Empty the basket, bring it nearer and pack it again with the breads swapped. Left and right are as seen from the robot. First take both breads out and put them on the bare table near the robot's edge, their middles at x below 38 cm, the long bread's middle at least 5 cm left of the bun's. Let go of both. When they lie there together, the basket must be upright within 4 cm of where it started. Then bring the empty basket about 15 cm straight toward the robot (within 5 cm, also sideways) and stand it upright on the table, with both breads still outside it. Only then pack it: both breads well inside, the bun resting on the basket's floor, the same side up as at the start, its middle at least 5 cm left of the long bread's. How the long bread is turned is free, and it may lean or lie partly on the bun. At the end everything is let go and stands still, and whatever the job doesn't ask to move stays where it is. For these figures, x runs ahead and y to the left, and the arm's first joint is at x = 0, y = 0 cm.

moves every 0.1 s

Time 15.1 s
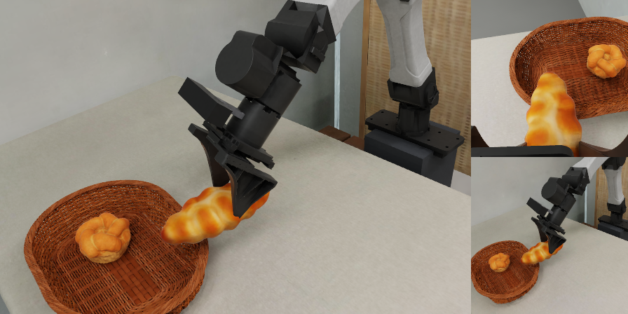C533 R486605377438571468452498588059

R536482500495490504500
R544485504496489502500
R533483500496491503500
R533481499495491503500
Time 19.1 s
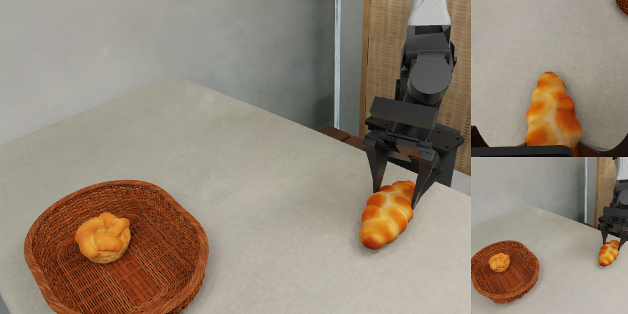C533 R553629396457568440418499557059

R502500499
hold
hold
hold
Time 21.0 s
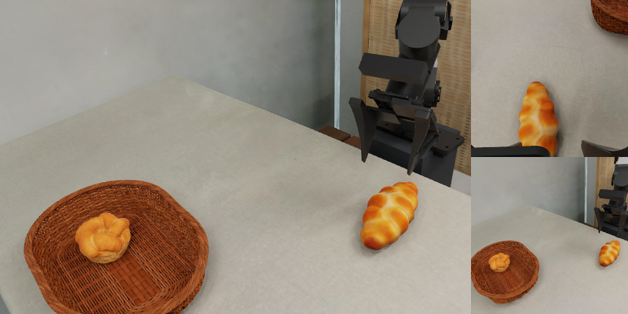C533 R548613403455568442421500561075

R472484494498493502500
R472485491497491502500
R465484490496492503500
R456484492496493503500
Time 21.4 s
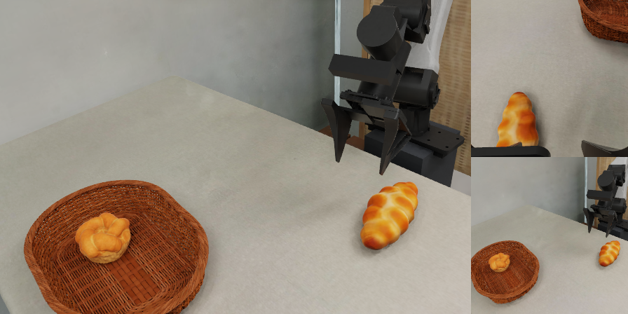C533 R538613403456568441420501560075

R468484492496493503500
R467484491496492504500
R462484491495492504500
R452484492496494504500
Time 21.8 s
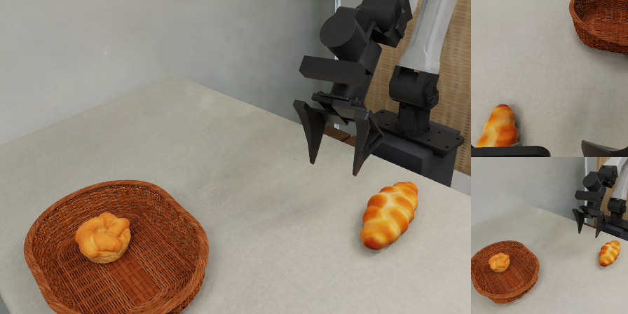C533 R527613403458567439419502558075

R464485493496494504500
R464485492496493505500
R459485493496494505500
R449485495496495505500
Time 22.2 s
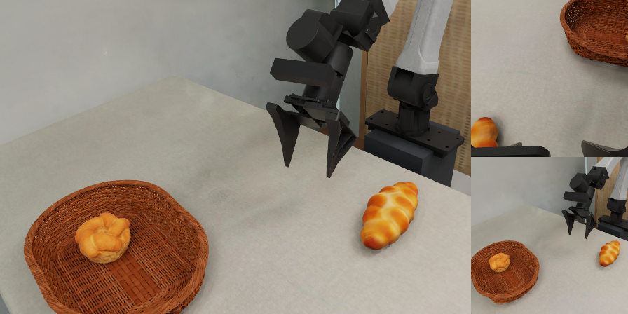C533 R516612403459566437417503556075

R461485495496495505500
R461485495496495505500
R457485495496494505500
R447486497496495505500
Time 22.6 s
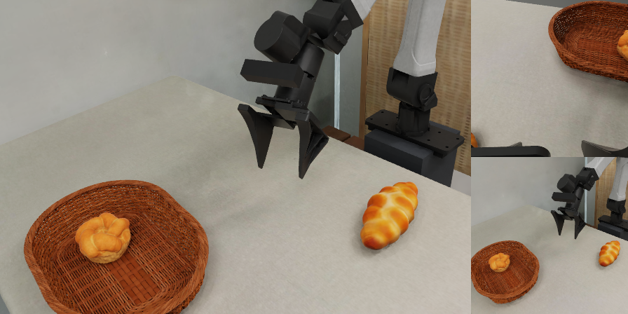C533 R505611403460565435416503554075

R459487497496496505500
R460487497496496505500
R456487497496496505500
R447487499497496505500
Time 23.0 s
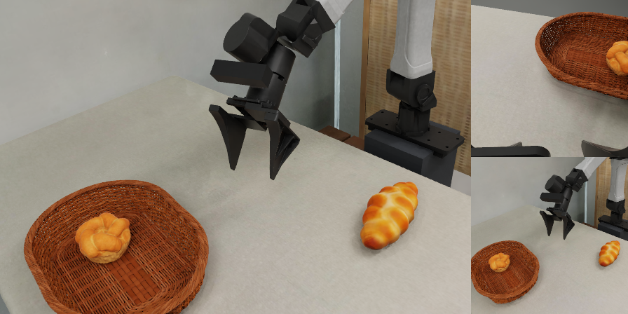C533 R493610402461563433415504553075

R459490500498496505500
R460491500497496505500
R457491500497496504500
R449491502497497504500
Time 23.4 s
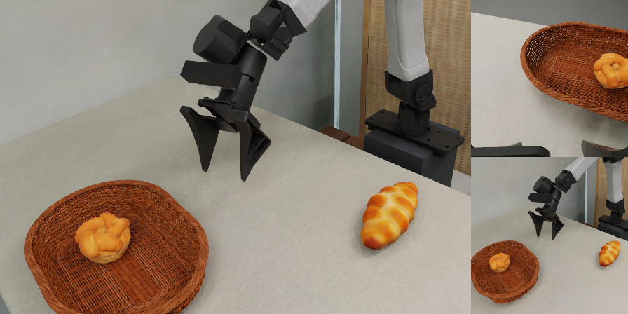C533 R481610402461561431414503551075

R460492503498497504500
R460492503498497504500
R456492502497496504500
R447492503497497504500
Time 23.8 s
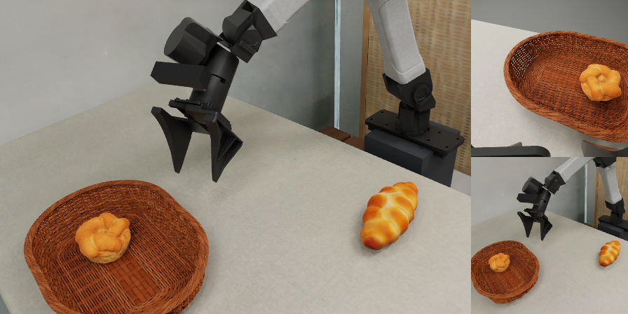C533 R470609402462559429413503549075

R460494504498498504500
R460494504498497504500
R457494503497497504500
R448493504497497504500
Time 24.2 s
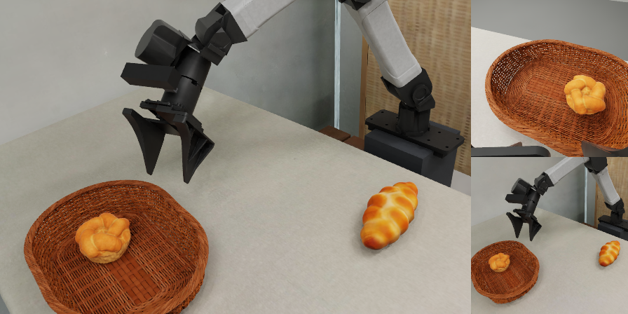C533 R458608402463558428412503548075

R460496506498498503500
R460500504498497504500
R460502501497497504500
R457504500497497504500
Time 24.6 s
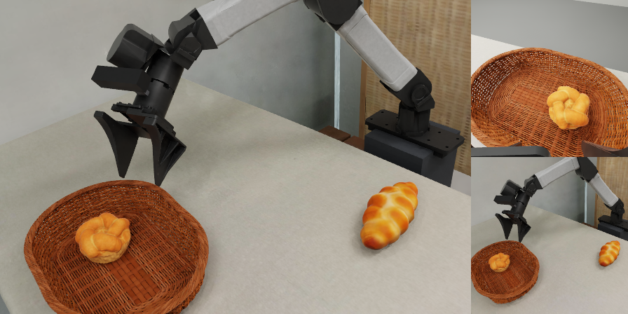C533 R446608401463556426411503546075

R465505503498498503500
R473508501499499503500
R479509499499499503500
R483510498
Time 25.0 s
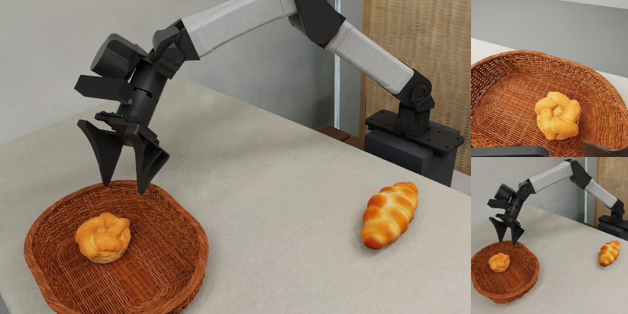C533 R440611400463555425411503546075

R485511498
R487510498
R487509497
R488507497
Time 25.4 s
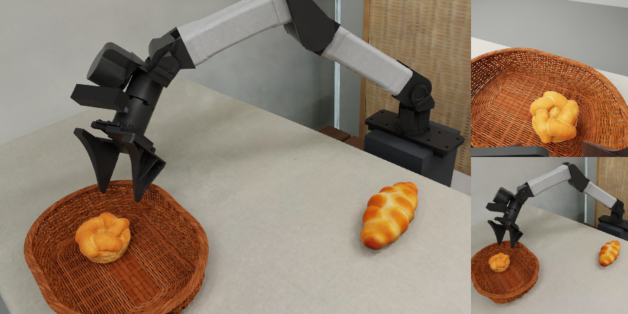C533 R438614400463555425411503546075

R488507497
R488507496
R489506497
R491504498
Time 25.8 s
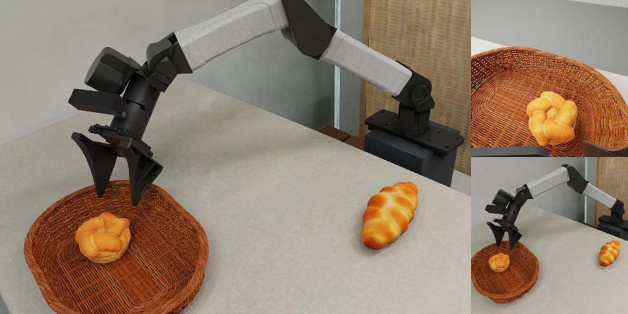C533 R437616399463555425411503546075

R492503498
R492501498
R492501498
R493502498
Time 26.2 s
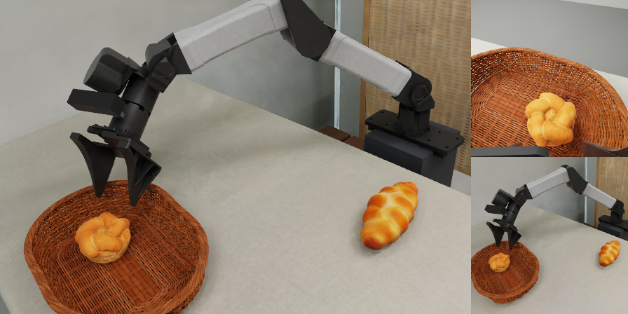C533 R436616399463555425411502546075

R495503499
R497502499
R498500499
R499498499
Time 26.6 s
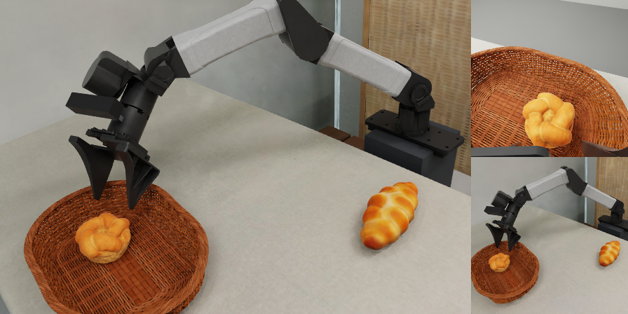C533 R435617399463555425411502546075

R499498499
hold
hold
hold
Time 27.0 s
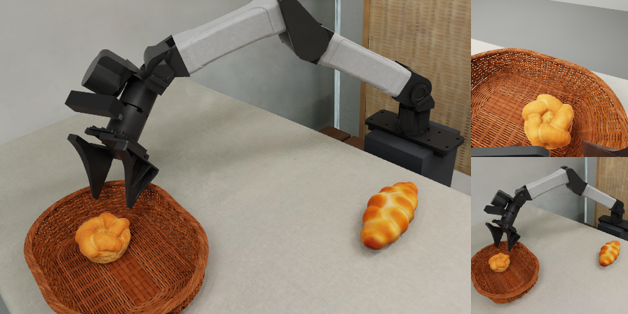C533 R434616399462554425411501546075

hold
R501507497499498500500
R501512495499497500500
R503518493500496499500
R504522492501495498500
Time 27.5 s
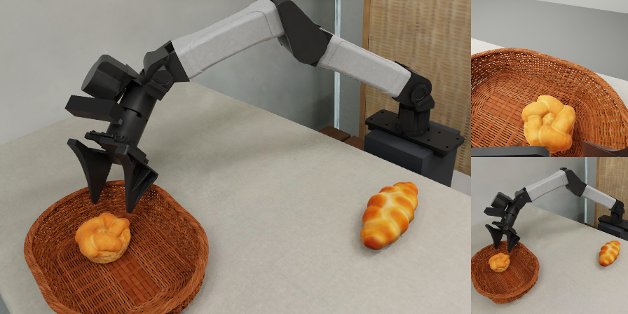C533 R434619397464553423410502544075

R503516493501496499500
R501510493501497500500
R500504494
R499502496
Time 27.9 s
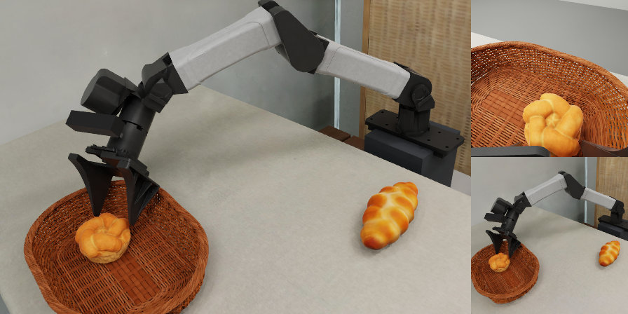C533 R434623395466554423409502541075

R500504496
R499506496
R499507496
R499507496
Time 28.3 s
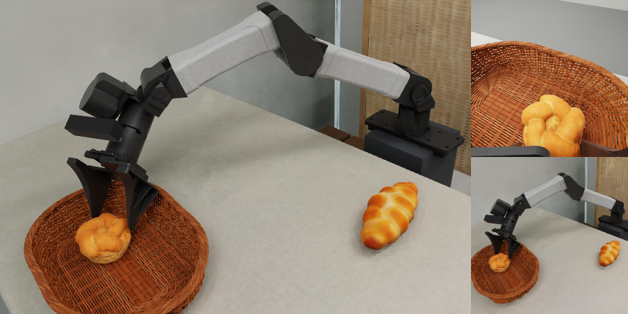C533 R434624394467554422409502541075

R499507495
R499506495
R499505497
R499503499
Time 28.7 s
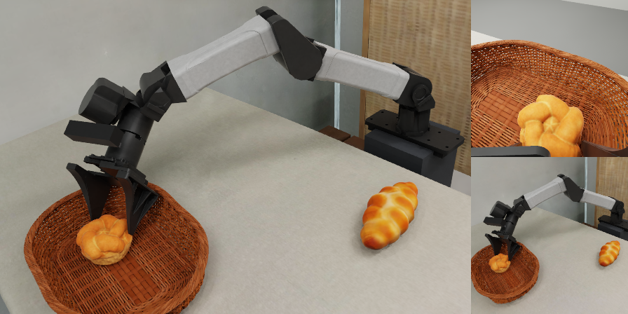C533 R434626392467554422408502540075

hold
hold
hold
R500501501501501500478
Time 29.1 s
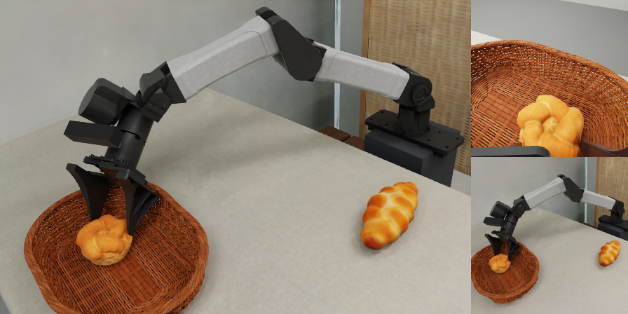C533 R433626392467553422408502540069

R500501501501501500478
R500501501500501500489
hold
R501501501
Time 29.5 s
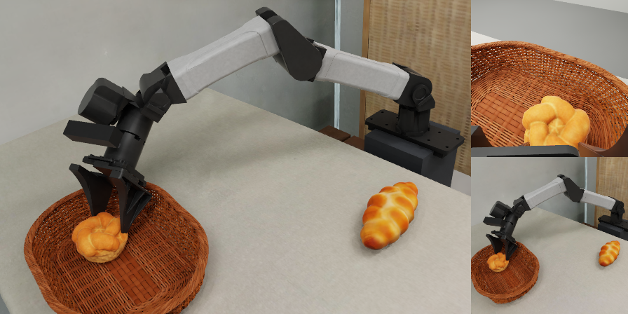C533 R433625392466553422409501540055

R502502502
R506490503
R510477505
R513460507
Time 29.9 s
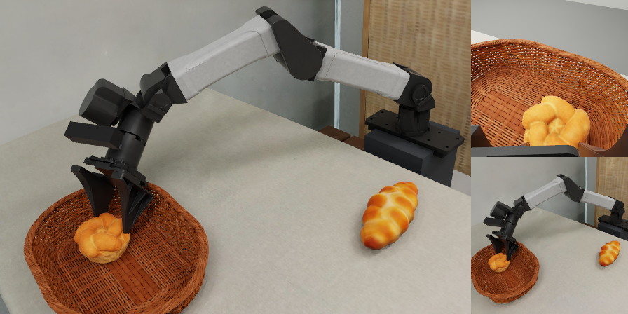C533 R434626392467555423409503541055

R515444508
R513432507499500503500
R512423507498499506500
R505434505498499507500
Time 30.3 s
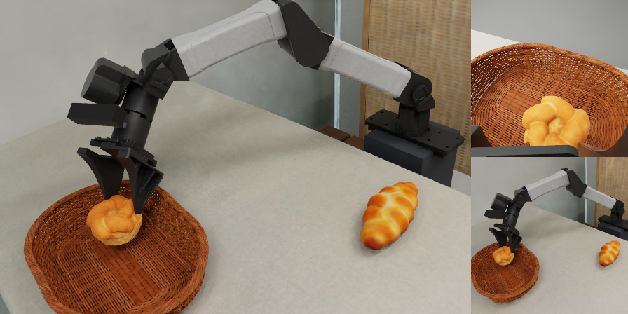C533 R441617394471558424409508541055

R499445502497499509500
R496456501497499509500
R497463501498499508500
R497464501498499508500
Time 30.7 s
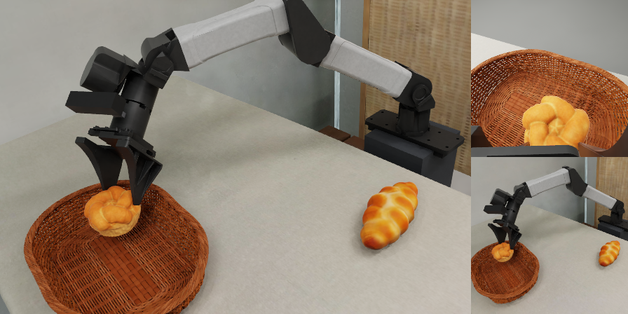C533 R441613394470558424409507541055

R497464501498499508500
R497465501498499507500
R497471501498499506500
R498483501498500504500
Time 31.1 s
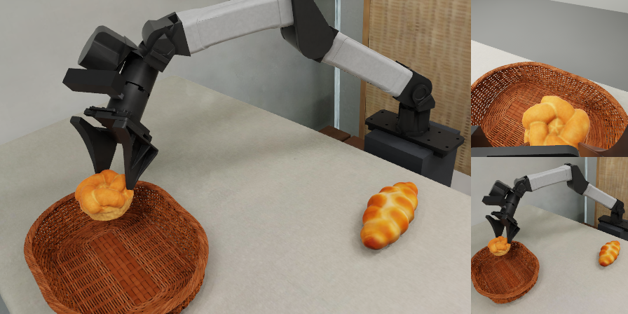C533 R440604394467554423408501540055

R500498502
R500509502
R502516503501500496500
R502517503501500496500
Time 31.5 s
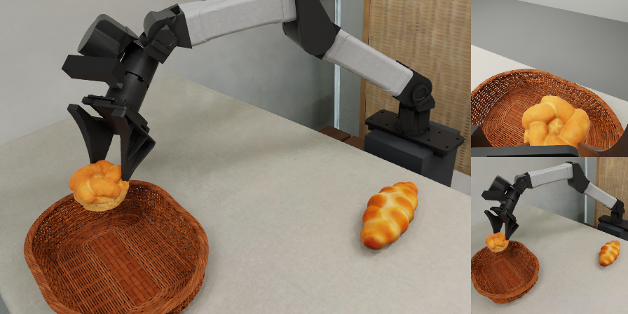C533 R439600394466552422408499540055

R502517502501500496500
R502515501501500496500
R501511500
R501510499
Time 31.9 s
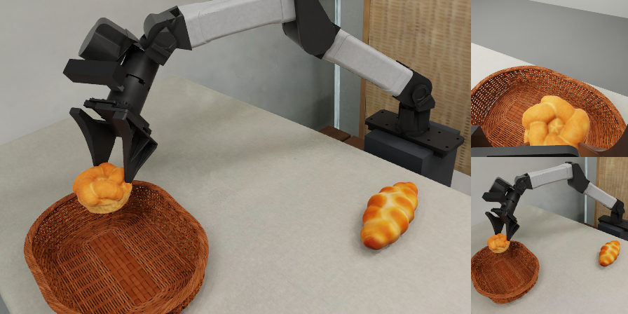C533 R440602394467553422408501540055

R500509499
R499509499
R511508509500504499500
R523507518500508499500
R527499521501509497500
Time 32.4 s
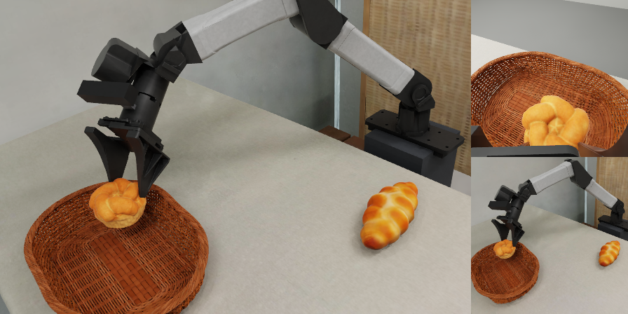C533 R445613397468556424409506542055

R525474524500512502500
R522458525499514508500
R529459529499515507500
R521467523499513505500
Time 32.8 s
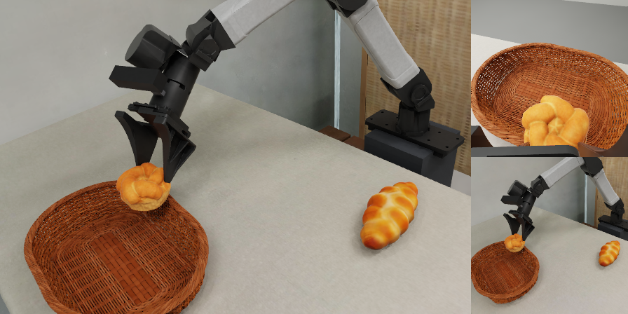C533 R454609404459555427414503551055

R521476525500514503500
R525482527500515502500
R531483531500516502500
R521478524500513504500
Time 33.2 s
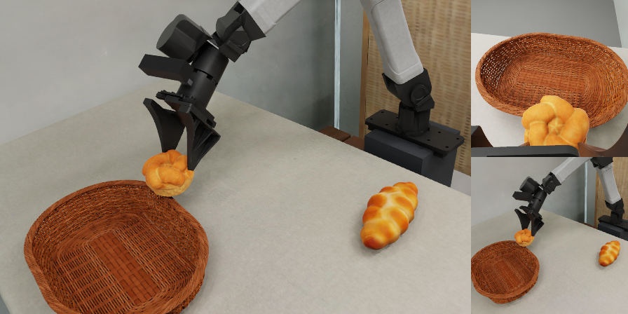C533 R464609412452556433421504561055

R520476524500513504500
R523478526499514504500
R530481530499516504500
R521481525499514504500
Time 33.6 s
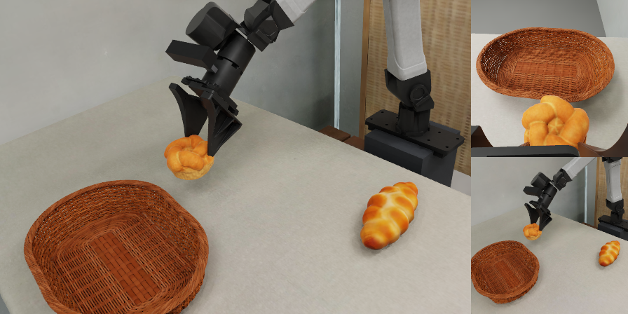C533 R473607420444556439428503569055

R521481524500514504500
R523483526500514504500
R530485530500516503500
R520483525499513504500
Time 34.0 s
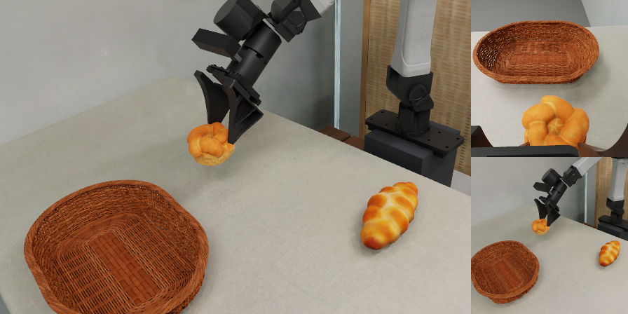C533 R482606427438557446436503577055

R520486524499513505500
R525491526500514504500
R532494529500515503500
R522491523500513503500
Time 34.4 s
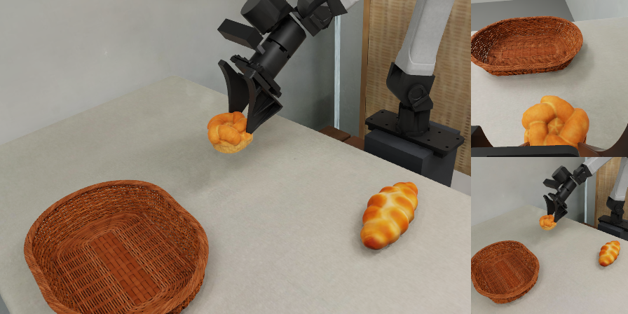C533 R491606435431556454445502584055

R521499521500511503500
R523510521500511502500
R529518523500511502500
R519509517499509503500
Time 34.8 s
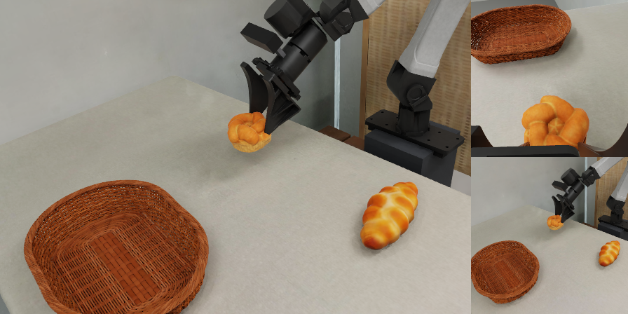C533 R500612441428557460452502588055

R512512511499507504500
R507516507499505504500
R511523506500504502500
R510521506500504501500
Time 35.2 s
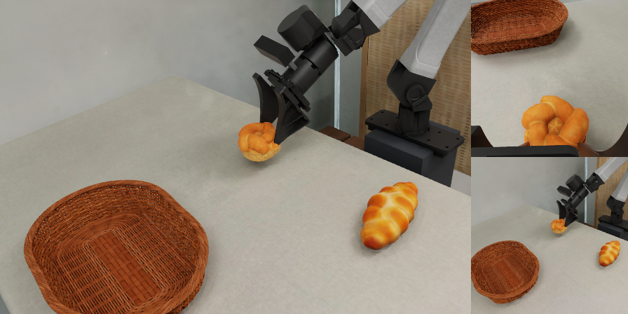C533 R504619442426555461454502589055

R506513505500503502500
R503510505500503502500
R501509504500503502500
R501510504
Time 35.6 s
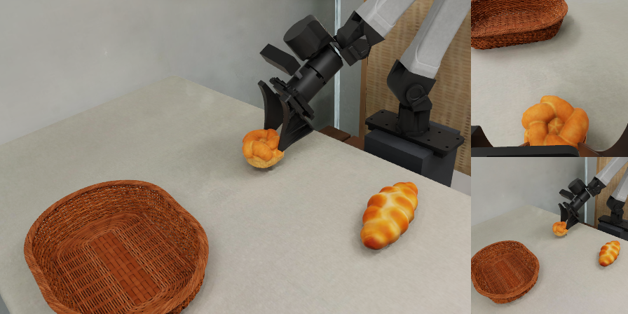C533 R505623443425554462455501589055

R502510504
R501509504
R501507503
R501507503
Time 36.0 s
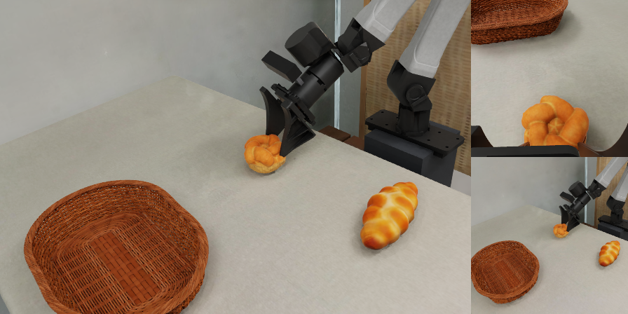C533 R506626443425554462455501589055

R501506503
R500503503
R499500503
R499499503
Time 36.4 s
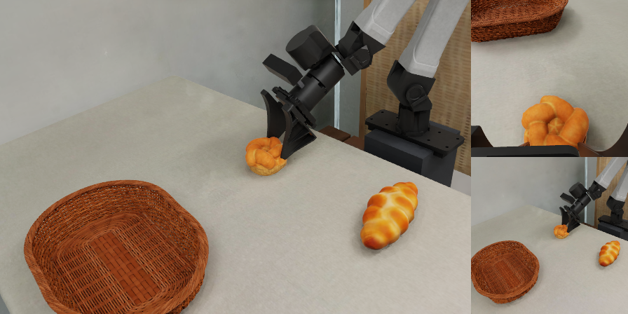C533 R506628443425554462455501589055

R499499502
R499499503
R499499502
R499499502
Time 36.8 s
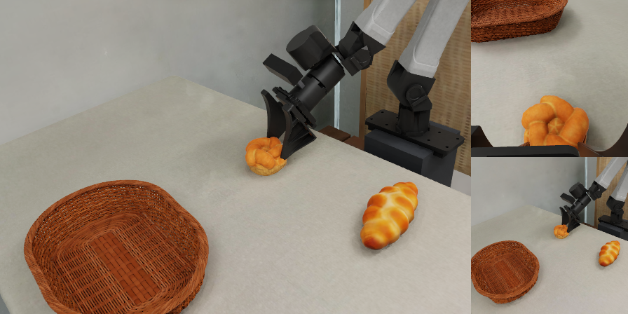C533 R506628443425554462456501590055

R499499501
hold
hold
hold
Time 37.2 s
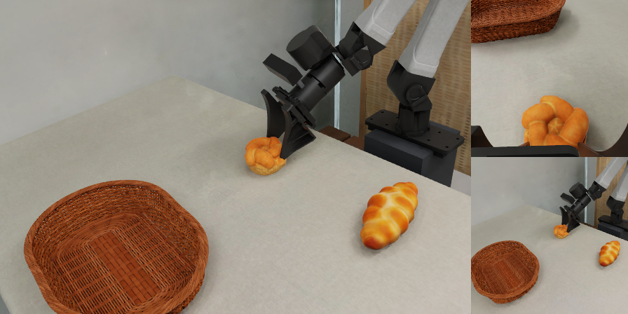C533 R506628444424554463457501590055

hold
R500499500500500500519
R500499500500500500519
R500498499500499500510
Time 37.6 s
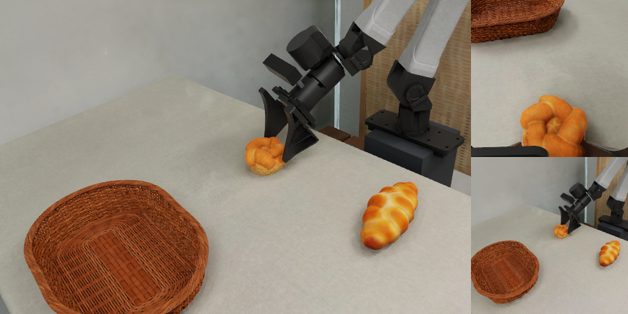C533 R506628444424554464457501590075

hold
hold
hold
R505486502
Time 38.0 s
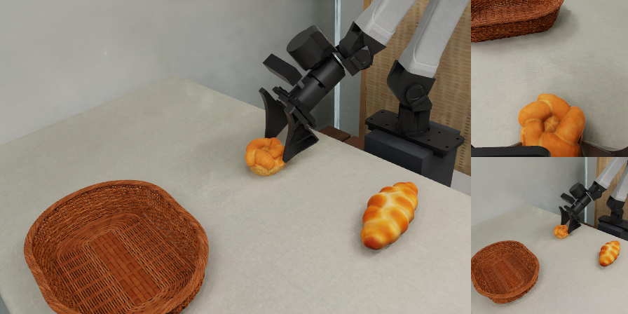C533 R507628444425556464458501591074

R511473505
R505451503500499504500
R494433500500498507500
R476439488501496507500
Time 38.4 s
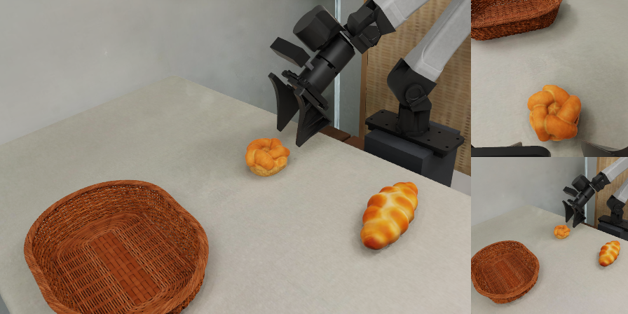C533 R512618445427559465458503591074

R465454477502495504500
R466475471503495498500
R468489470504496495500
R465491471504498495500
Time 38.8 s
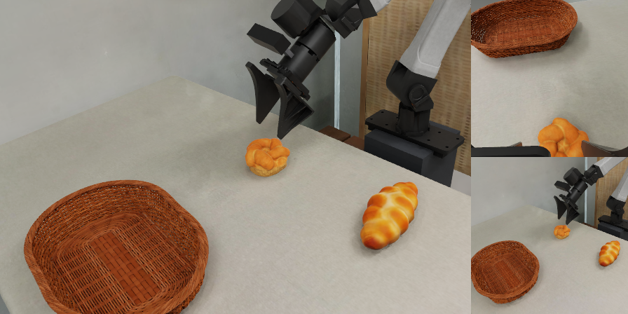C533 R503610436432561460451502587074

R463492470504498496500
R463492469503498496500
R464493469504498496500
R463493468504497496500
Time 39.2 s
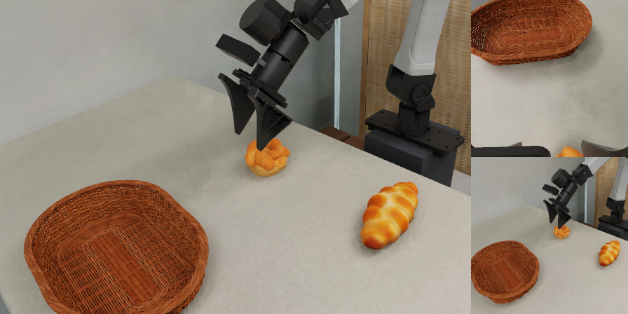C533 R493610427438568460448502585074

R463494467504497496500
R462494466503497496500
R463495465503496496500
R463496464504496496500
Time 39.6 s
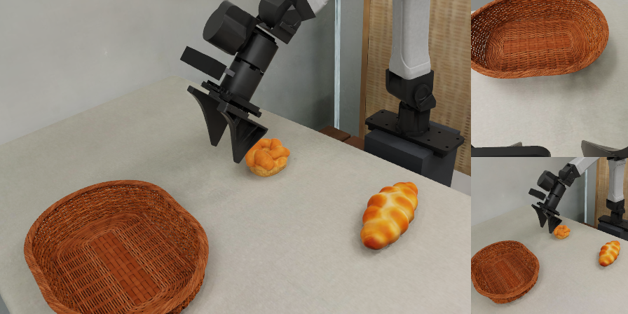C533 R482609417445574461444502583074

R464496463504496497500
R464497463504496497500
R464498464504496497500
R464499465504496497500
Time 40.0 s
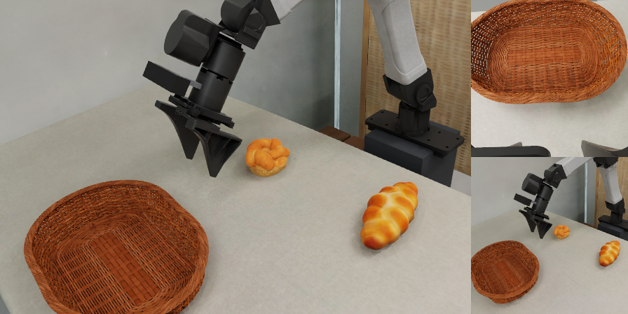C533 R472608407452579462441502581074

R468500468503496498500
R474501472503496499500
R478501476503497499500
R481502479502497499500
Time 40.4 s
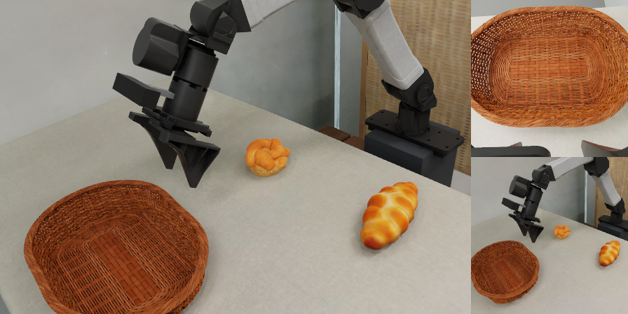C533 R465607400456582463439503579074

R483503481502497500500
R486505483502497500500
R488506484502497500500
R490506484502497500500
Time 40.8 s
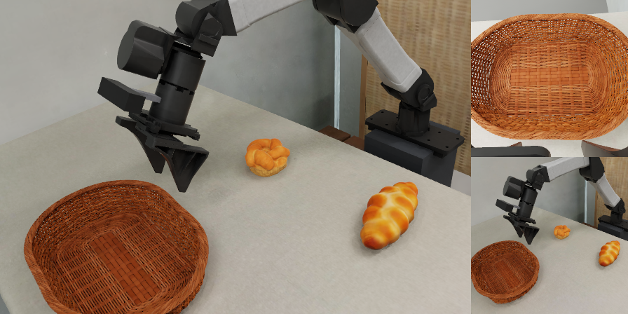C533 R461607397457583463438503579074

R490506485502497500500
R490507486502497500500
R491507487502497500500
R493508489502497500500
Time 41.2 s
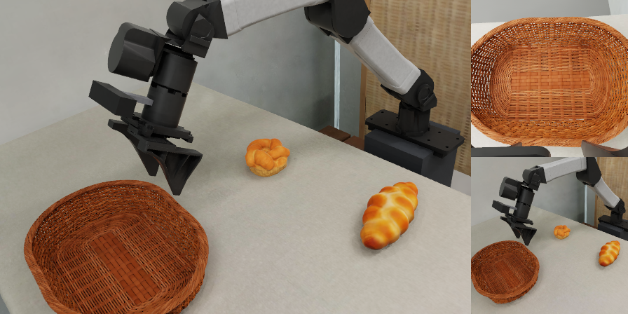C533 R459607395458583464438503578074

R495508490502497501500
R497508491502497501500
R497508491502497501500
R497508491
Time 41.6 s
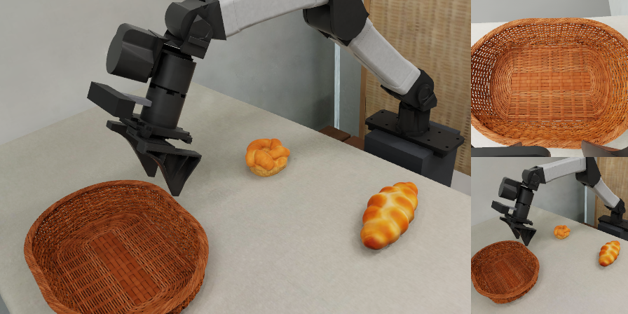C533 R459607394458583464437502578074

R497508492
R498507494
R498504496
R498500499
